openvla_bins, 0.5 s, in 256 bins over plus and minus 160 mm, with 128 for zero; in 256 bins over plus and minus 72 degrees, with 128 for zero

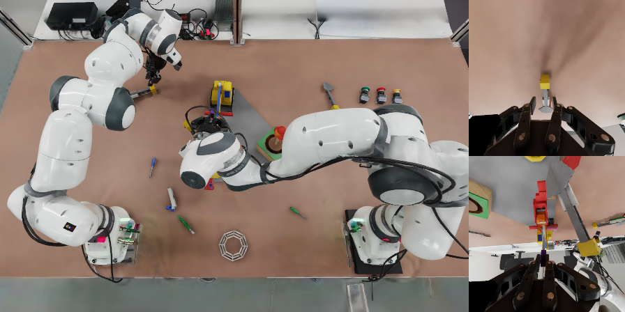R -83 -150 910, 8 -61 79, -99 -11 1, 12. L -410 -361 1165, -50 50 71, 40 86 -32, 38. Camera 1058, 0 -34 -94

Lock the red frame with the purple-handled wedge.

128 131 136 128 128 128 1 128 128 128 128 128 128 113
